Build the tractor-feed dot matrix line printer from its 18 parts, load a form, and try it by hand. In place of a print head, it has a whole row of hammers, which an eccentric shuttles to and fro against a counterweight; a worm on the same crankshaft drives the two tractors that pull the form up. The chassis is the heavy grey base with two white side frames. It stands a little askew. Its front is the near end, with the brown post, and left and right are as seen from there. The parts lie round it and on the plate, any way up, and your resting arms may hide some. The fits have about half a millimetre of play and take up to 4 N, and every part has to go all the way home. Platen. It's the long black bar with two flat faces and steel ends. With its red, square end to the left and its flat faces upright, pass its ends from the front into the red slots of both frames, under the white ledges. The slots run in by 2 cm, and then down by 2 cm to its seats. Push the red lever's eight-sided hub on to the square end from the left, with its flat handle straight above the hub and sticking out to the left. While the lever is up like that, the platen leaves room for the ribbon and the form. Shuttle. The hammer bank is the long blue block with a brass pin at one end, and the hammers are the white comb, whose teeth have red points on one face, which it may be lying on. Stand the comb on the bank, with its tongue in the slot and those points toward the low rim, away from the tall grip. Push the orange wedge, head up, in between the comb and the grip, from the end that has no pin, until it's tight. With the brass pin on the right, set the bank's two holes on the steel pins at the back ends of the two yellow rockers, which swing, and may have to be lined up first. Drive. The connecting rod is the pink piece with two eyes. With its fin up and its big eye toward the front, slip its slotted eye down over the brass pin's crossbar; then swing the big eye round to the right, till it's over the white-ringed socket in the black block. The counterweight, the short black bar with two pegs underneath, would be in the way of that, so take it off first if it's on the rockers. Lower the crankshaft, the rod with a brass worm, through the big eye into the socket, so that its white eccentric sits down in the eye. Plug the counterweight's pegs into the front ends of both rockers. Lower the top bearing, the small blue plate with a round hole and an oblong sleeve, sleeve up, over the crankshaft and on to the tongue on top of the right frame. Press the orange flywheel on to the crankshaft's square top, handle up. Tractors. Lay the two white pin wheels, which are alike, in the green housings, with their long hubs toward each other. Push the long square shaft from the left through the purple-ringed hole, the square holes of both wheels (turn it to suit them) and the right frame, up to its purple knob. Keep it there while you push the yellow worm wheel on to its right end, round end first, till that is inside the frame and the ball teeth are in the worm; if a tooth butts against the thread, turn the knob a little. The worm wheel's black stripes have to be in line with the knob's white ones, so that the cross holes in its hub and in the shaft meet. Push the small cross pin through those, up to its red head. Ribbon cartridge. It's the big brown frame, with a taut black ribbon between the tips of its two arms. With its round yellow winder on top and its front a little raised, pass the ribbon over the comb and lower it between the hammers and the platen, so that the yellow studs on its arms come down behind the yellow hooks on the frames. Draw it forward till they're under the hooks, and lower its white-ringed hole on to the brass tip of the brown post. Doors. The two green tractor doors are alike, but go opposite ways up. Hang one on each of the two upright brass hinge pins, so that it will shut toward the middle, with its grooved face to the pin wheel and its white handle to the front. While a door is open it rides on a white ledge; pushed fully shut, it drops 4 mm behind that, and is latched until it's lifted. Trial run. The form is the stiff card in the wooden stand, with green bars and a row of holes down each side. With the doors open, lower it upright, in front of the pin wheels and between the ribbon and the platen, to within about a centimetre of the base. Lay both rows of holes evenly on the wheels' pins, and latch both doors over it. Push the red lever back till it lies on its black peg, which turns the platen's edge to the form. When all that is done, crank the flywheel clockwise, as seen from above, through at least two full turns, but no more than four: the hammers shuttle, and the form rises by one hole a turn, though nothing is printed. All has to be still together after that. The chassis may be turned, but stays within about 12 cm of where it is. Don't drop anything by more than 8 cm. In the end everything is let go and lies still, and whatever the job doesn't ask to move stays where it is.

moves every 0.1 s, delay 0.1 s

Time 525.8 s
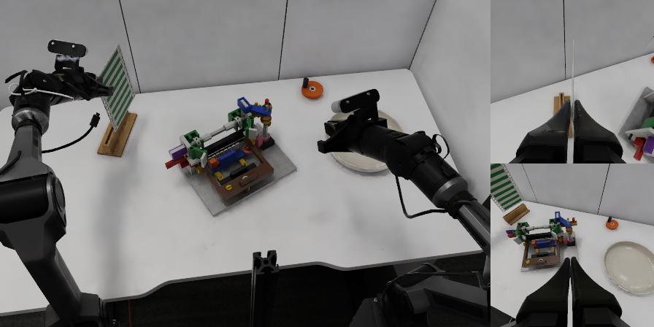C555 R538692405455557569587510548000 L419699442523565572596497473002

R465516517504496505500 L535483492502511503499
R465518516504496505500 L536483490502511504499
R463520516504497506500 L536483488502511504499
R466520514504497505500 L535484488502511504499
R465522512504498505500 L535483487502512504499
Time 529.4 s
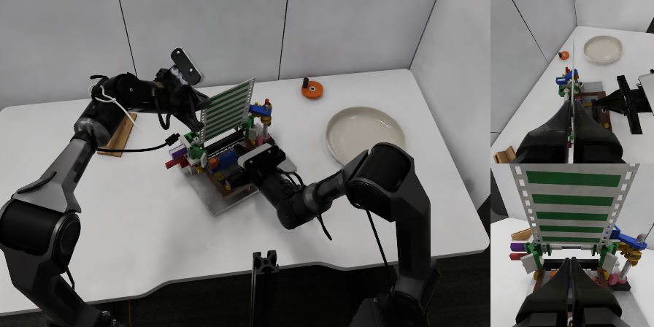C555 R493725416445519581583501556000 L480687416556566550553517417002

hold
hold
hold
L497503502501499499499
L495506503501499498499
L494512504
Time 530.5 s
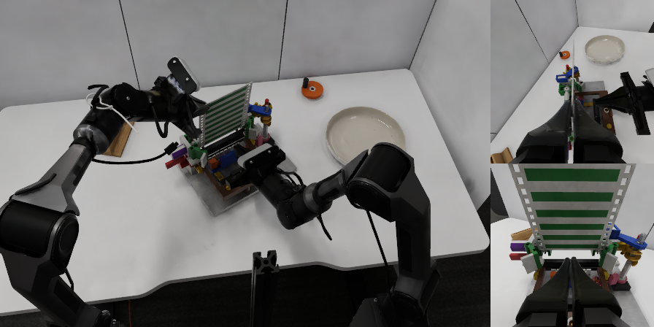C555 R493725416445519581583501556000 L479693416558563552554517418002

L498520504
L498520504
L497520505
L497520505
L497521505
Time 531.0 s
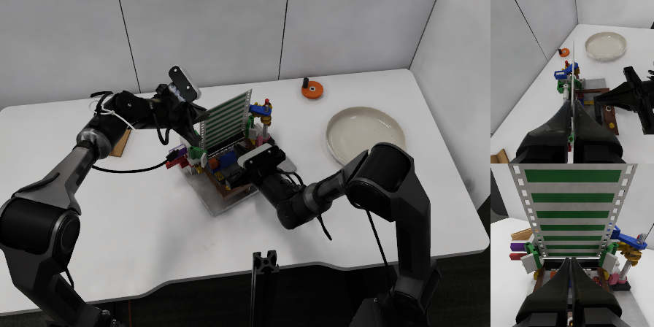C555 R493725416445519581583501556000 L478698417558563552554518418002

L497523505
L497524505
L497524505
L497524504
L498524504
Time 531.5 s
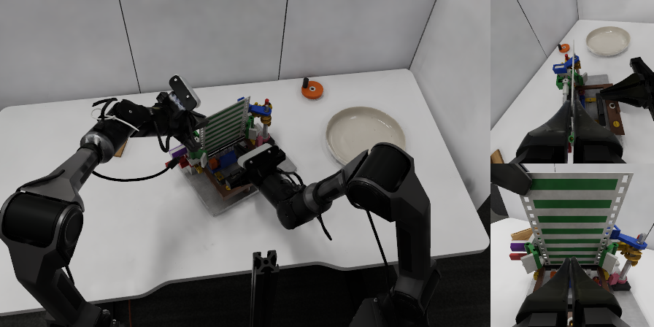C555 R493725416445519581583501556000 L478705418558563552554518418002

L498523504
L498520503
L498516502
L498514502498500500499
L498513503
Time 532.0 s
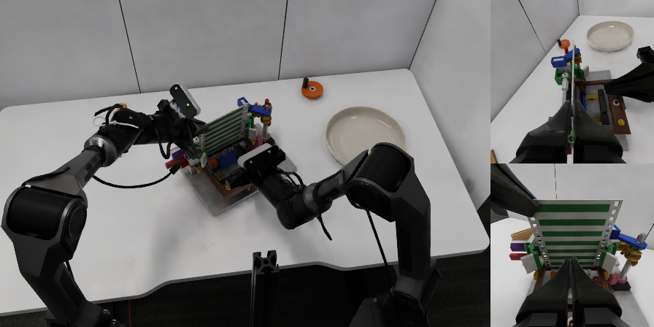C555 R493725416445519581583501556000 L477712419558563552554518418002

L498514503497500500499
L498512502
L498510502495500499499
L497509504494500497499
L498507503495501497499
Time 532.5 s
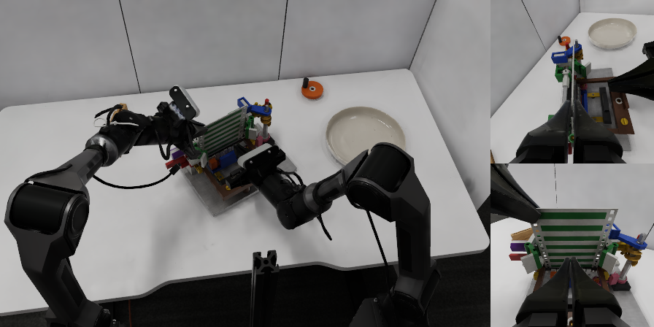C555 R493725416445519581583501556000 L476715421557564552555516418002

L499505502497501498499
L500504501
L500504501
L500504501
L500504501
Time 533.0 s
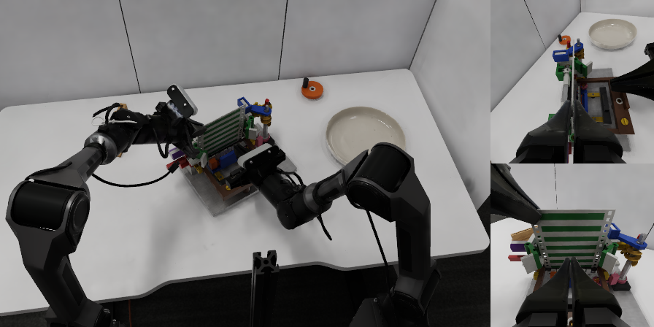C555 R493725416445519581583501556000 L475716421558564550556513418002

L500504501
L500504500
L500504500
L500504500
L500503500
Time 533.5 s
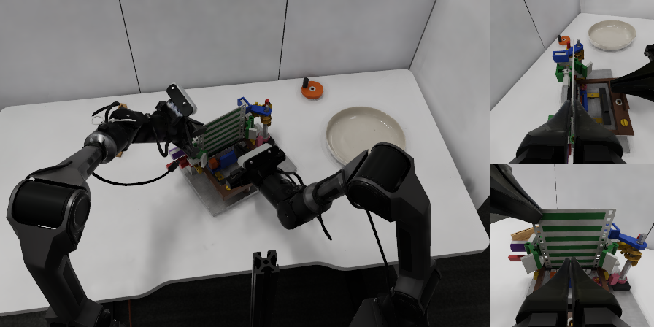C555 R493725416445519581583501556000 L476716422559563550556512418002

L500503499
L500503499
L500503499
L500503499
L500502499
L500502499
L500502499
L500502499
L499502500
L499502499
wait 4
L502492498
L504483496501501500499
L504475495
L503467495503500500499
L505458495504500499499
L505452494504500499499
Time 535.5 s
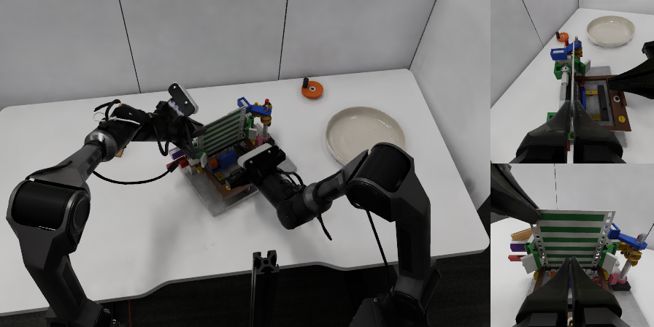C555 R493725416445519581583501556000 L476715421558566548555512417002

L506451494504500498499
L506451494505500498499
L507451493505499498499
L507450493505499498499
L507450492504500497499
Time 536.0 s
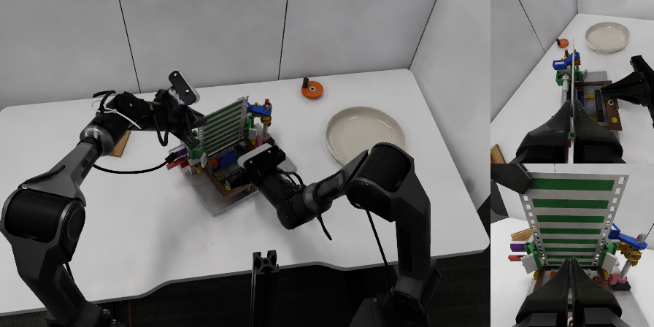C555 R493725416445519581583501556000 L477704419556567548554514417002

L506450492504500497499
L507450492505500497499
L507450491505500497499
L506459493505500497499
L504467494504499497499
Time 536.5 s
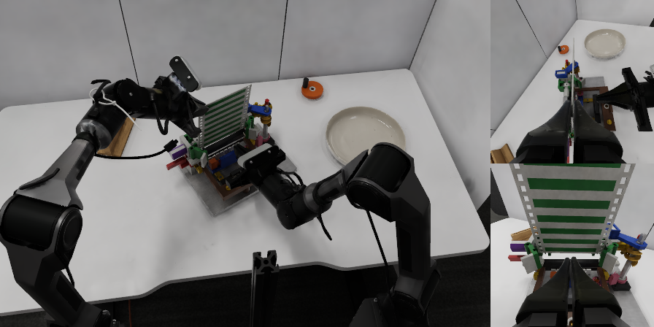C555 R493725416445519581583501556000 L478694417556567549554516417002

L504474495504499497499
L504476495504499496499
L504475496504500496499
L503475496504500496499
L503479497504500496499
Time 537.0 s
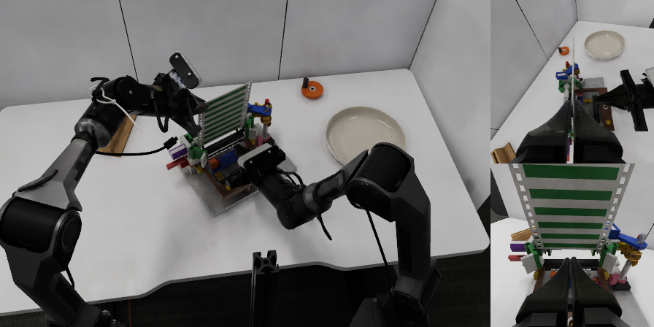C555 R493725416445519581583501556000 L478690417555567549554517417002

L503487497502500497499
L502494499
L501498500
hold
hold
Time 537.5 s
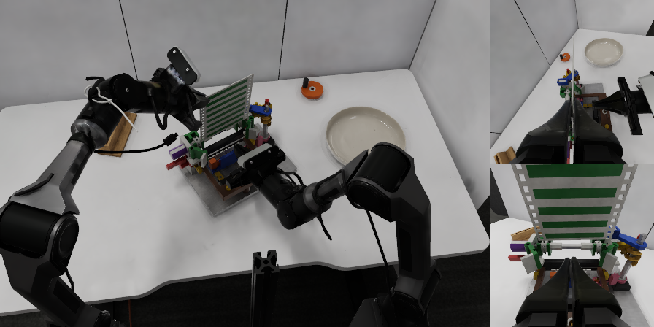C555 R493725416445519581583501556000 L479686416557564551554517418002

hold
L499502500499500502499
L499504500498499503499
L497511501498499503499
L495519503498499503499
L495524504
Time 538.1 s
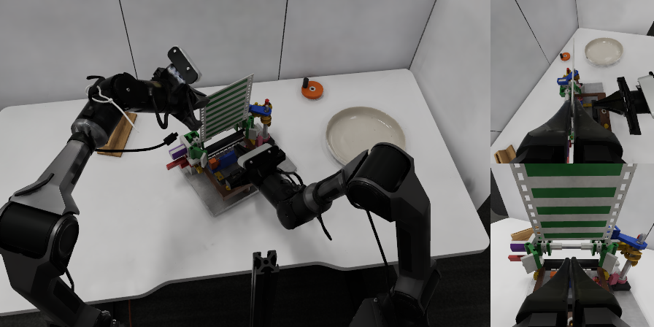C555 R493725416445519581583501556000 L479686416557565551555516418002

L495527506
L496525507
L496523507
L496522507
L495521507
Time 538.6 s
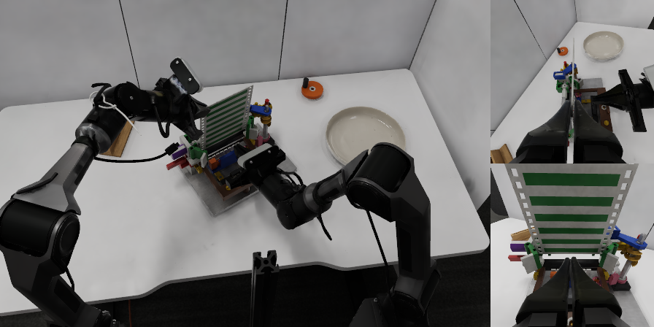C555 R493725416445519581583501556000 L479694416556566549554516417002

L495522507
L495522507
L495523507
L495526506
L494530506
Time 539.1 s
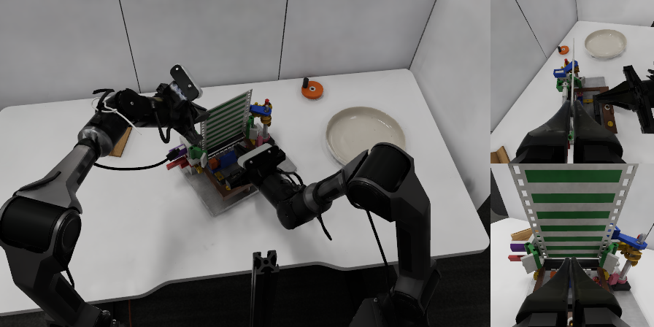C555 R493725416445519581583501556000 L478699417557565550554516418002

L495529506
L495528506
L494527506
L494526505
L495525504
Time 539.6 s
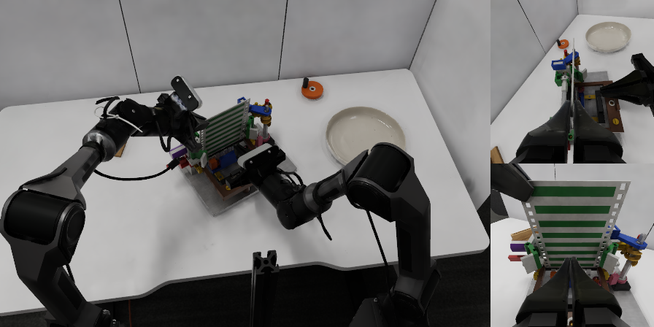C555 R493725416445519581583501556000 L477708418556566550554516418002

L496521503
L495519503
L495517504
L495517504
L495515503498500501499
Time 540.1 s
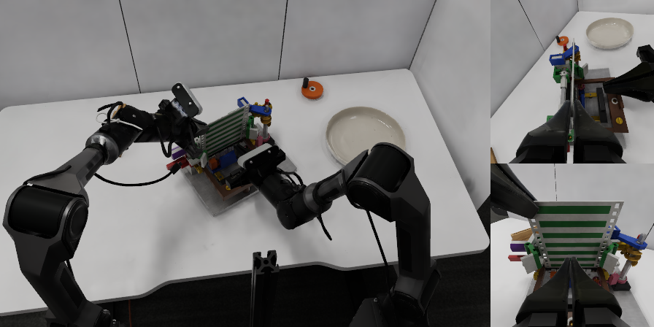C555 R493725416445519581583501556000 L477713419557565550554516418002

L494514504496499500499
L493513505494499498499
L495510504495500498499
L497507502497500499499
L498505500
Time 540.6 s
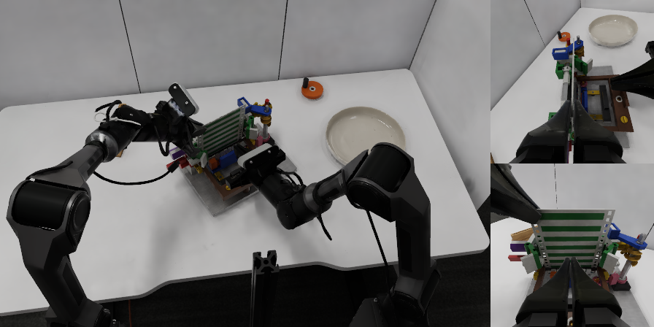C555 R493725416445519581583501556000 L475716421557566549556513418002

L498506500
L498506501
L498506501
L498505500
L499505500
L500505499
L500504500
L499504500
L499504499
L499503499
L499503499
L499503499
L499503499
L499503499
L500503499
L500503499
L500502499
L500502499
L500502499
L500502499
L500502499
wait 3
L502492498
L503482496501501500499
L504474495
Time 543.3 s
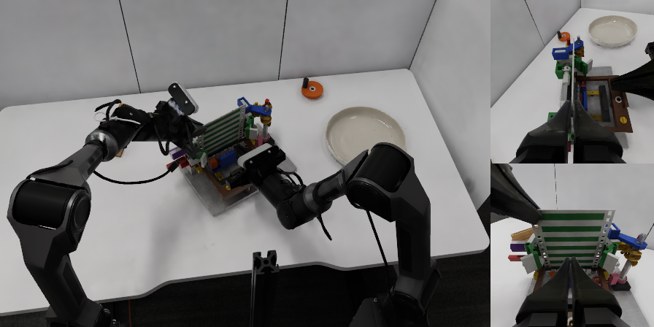C555 R493725416445519581583501556000 L475716421557567548556511418002

L504466495503501501499
L505457495505500500499
L505451495505500499499
L506449495506500498499
L506449495506501498499
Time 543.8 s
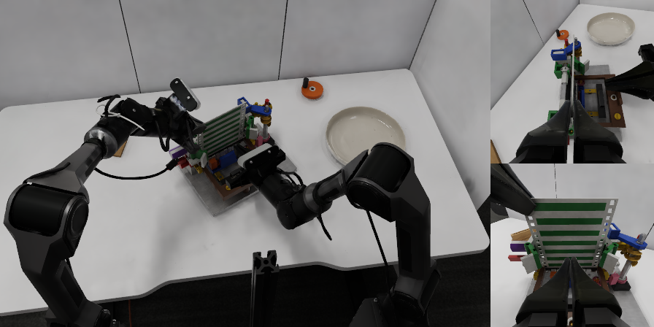C555 R493725416445519581583501556000 L476711419554570547555512418002

L507448494506501498499
L507448494506501498499
L508447494506500497499
L508447493506500497499
L508447493506500497499
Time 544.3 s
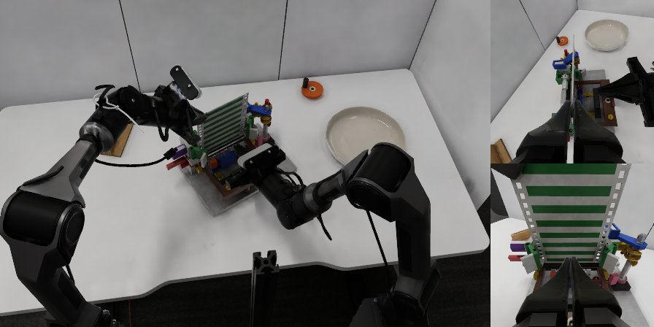C555 R493725416445519581583501556000 L477701418554570547554514417002

L508447493506501497499
L506456494506501497499
L505464495506500497499
L504470497506500497499
L504471498506500497499
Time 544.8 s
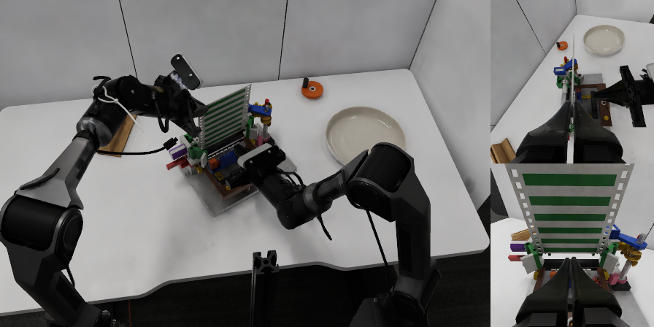C555 R493725416445519581583501556000 L478693416554570547554514417002

L504471498506500496499
L504472498506500496499
L503477498505500497499
L503485499503500498499
L502492500
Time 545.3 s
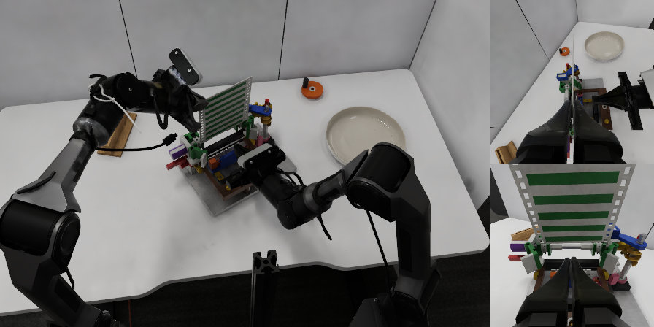C555 R493725416445519581583501556000 L478688416554568549554517417002

L501498500
hold
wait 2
L501501500498500502499
L502502501497499504499
L501507502497499505499
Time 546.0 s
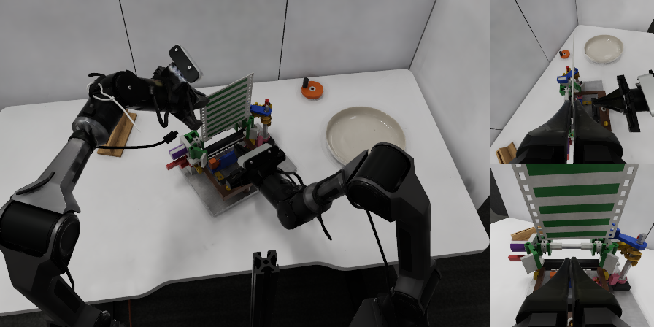C555 R493725416445519581583501556000 L479685415555567550554517418002

L499515504497499505499
L497522505498499503499
L496525506
L496526507
L496524508
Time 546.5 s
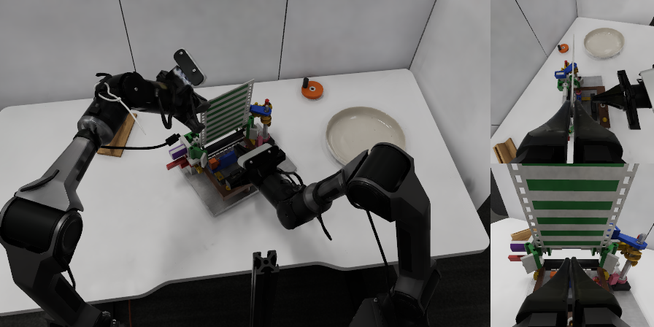C555 R493725416445519581583501556000 L479690415552571548554516417002

L496521508
L495520508
L495520508
L495521507
L496522507
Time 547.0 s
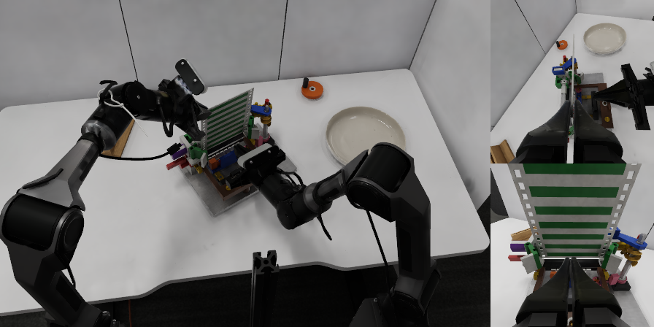C555 R493725416445519581583501556000 L479696416553570547554516417002

L495522507
L494528507
L494532506
L495533506
L494538505497500503499
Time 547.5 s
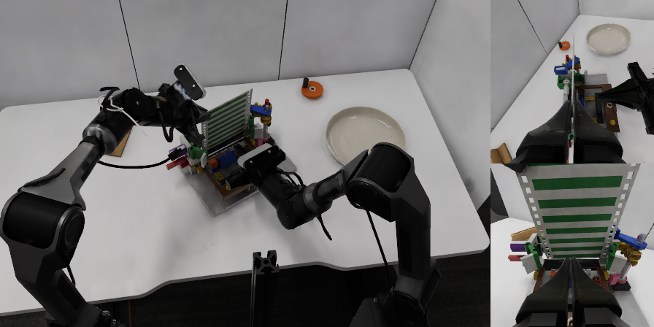C555 R493725416445519581583501556000 L479700418554567550555517418002

L494542504496500504499
L493545505496499505499
L494546505496499505499
L494548506495499505499
L494547507495499505499
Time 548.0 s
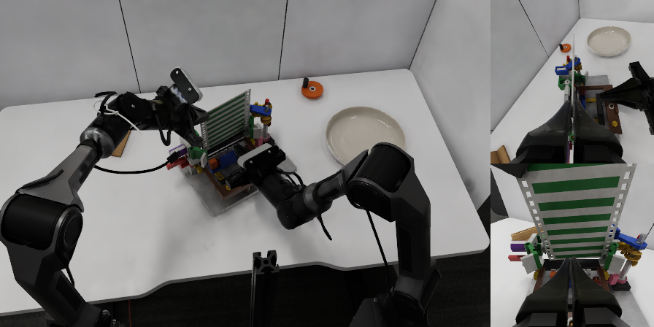C555 R493725416445519581583501556000 L478701418556565552555518418002

L494549507495499505499
L494551507494499506499
L493552509492499505499
L493552510490499504499
L493552509490499505499
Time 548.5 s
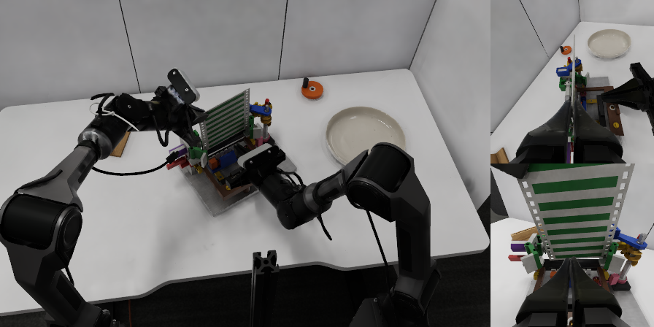C555 R493725416445519581583501556000 L477701419558563552555517418002

L494552508491500506499
L495552506492500507499
L496552506492500507499
L496552506492500507499
L496552505492500508499
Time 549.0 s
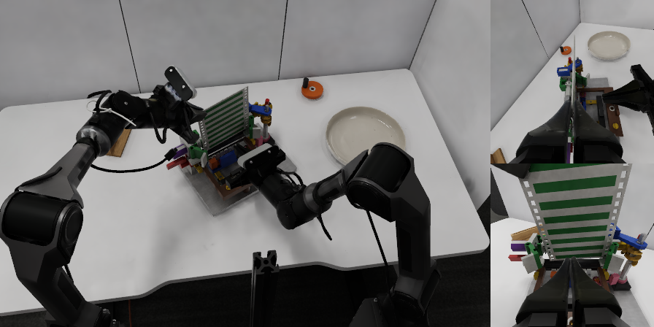C555 R493725416445519581583501556000 L476701420559563551556514418002

L496552505492500508499
L496552505492500508499
L496552505492500507499
L496552504492500507499
L496552504493500508499
L496552504493500508499
L496552504493500508499
L500500500500500500499
hold
L500510501
L500511502
L500511502
L500511502
L500511502
L500510502
L500509501
L502504500498500502499
L503498498498500503499
L504493496498500504499
L504490495498501505499
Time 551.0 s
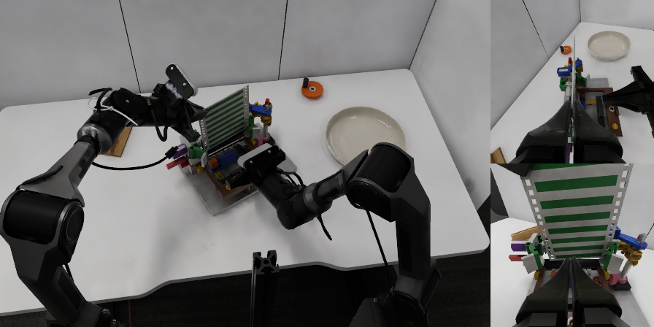C555 R493725416445519581583501556000 L477701420558563551556514418002

L503485494498501504499
L501481493498500504499
L501477492499500504499
L502474492499500504499
L502472492500500504499
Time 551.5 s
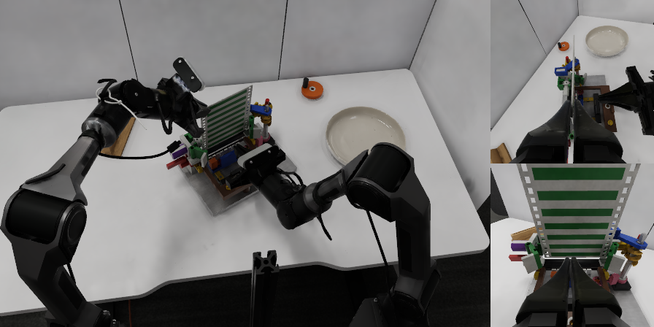C555 R493725416445519581583501556000 L479697419554569547555514417002

L501471491500500504499
L500478493500499503499
L498485495
L497490497
L497491498
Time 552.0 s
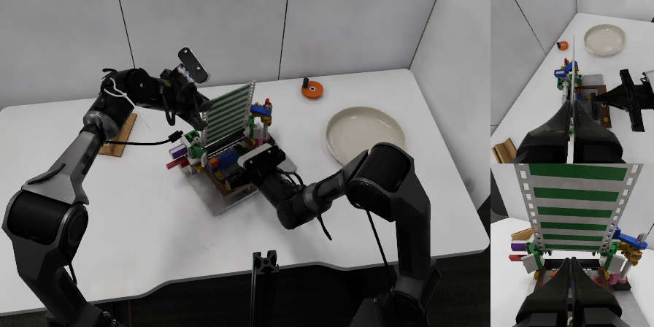C555 R493725416445519581583501556000 L480691417551573546554515417002

L498491498
L498491498
L498491498
L498492498
L499495499
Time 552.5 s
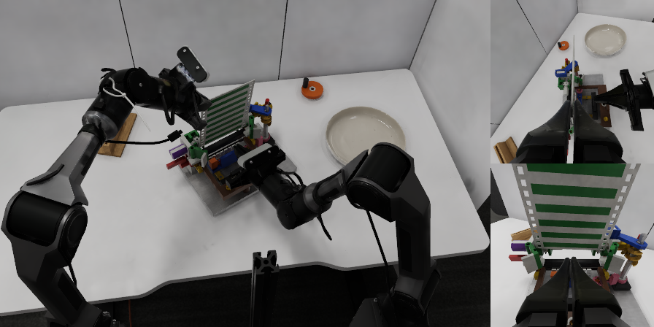C555 R493725416445519581583501556000 L480690417551572547554515417002

L500498499
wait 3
L499496500501501500499
L498491499502501499499
L498491500
L498493500
